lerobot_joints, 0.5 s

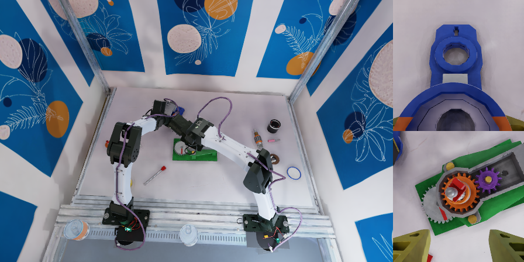R joints 55 118 116 -71 23 77, 312 30 181, 46 0 -89, -36 -91 -19, 47. L joints -12 122 81 -4 8 9, 532 166 45, 63 -29 -72, -42 -91 -1, 50. Camera -165 18 991, 55 0 -84, 4 -100 3
{"right_j1.pos": 55.4, "right_j2.pos": 117.8, "right_j3.pos": 115.6, "right_j4.pos": -71.2, "right_j5.pos": 23.1, "right_j6.pos": 76.7, "right_grip.pos": 51, "left_j1.pos": -12.2, "left_j2.pos": 122.5, "left_j3.pos": 80.7, "left_j4.pos": -3.9, "left_j5.pos": 8.4, "left_j6.pos": 9.1, "left_grip.pos": 54}

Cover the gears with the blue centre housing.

{"right_j1.pos": 62.4, "right_j2.pos": 105.9, "right_j3.pos": 97.2, "right_j4.pos": -56.1, "right_j5.pos": 39.3, "right_j6.pos": 70.1, "right_grip.pos": 50, "left_j1.pos": -15.0, "left_j2.pos": 115.9, "left_j3.pos": 90.9, "left_j4.pos": -24.1, "left_j5.pos": 19.3, "left_j6.pos": 21.8, "left_grip.pos": 38}
